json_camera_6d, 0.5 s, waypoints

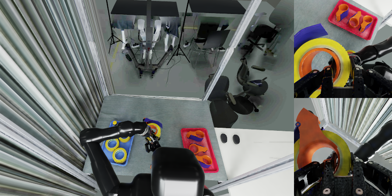R 6 263 997, -48 -78 -41, -65 63 -44, 31. L 56 251 975, 50 42 75, 44 62 -65, 33. Camera 1284, 2 -62 -78
{"right": {"position": [0.006, 0.263, 0.997], "rotation": [-0.597, -0.058, 0.800, -0.645, 0.628, -0.435], "gripper": 0.031}, "left": {"position": [0.056, 0.251, 0.975], "rotation": [0.743, -0.657, -0.129, 0.440, 0.624, -0.646], "gripper": 0.033}}

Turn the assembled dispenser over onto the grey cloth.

{"right": {"position": [0.006, 0.264, 0.999], "rotation": [-0.595, -0.057, 0.802, -0.646, 0.627, -0.435], "gripper": 0.000}, "left": {"position": [0.053, 0.243, 0.967], "rotation": [0.743, -0.657, -0.129, 0.440, 0.624, -0.646], "gripper": 0.047}}
